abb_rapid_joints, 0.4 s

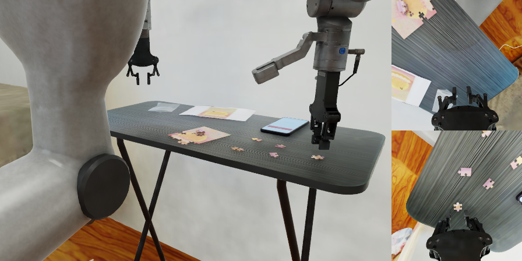R joints 74 70 -91 -108 -8 2 76, 352 -299 42, 0 0 -100, 80 61 0, 31. L joints -119 44 131 -106 -18 3 -66, 380 211 120, 0 0 -100, -71 71 0, 23. Camera -292 -451 238, 78 56 -28, 58 -82 0
T_ROB_R: MoveAbsJ [73.9,70.5,-91.0,-107.8,-8.5,1.8,76.2], vmax, fine, tool0;
T_ROB_R: g_MoveTo 30.7;
T_ROB_L: MoveAbsJ [-119.0,44.3,130.7,-105.5,-17.9,3.3,-66.5], vmax, fine, tool0;
T_ROB_L: g_MoveTo 22.8;

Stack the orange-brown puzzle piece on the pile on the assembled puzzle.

T_ROB_R: MoveAbsJ [71.6,68.5,-92.7,-105.9,-10.1,2.4,72.7], vmax, fine, tool0;
T_ROB_R: g_MoveTo 29.7;
T_ROB_L: g_MoveTo 22.4;
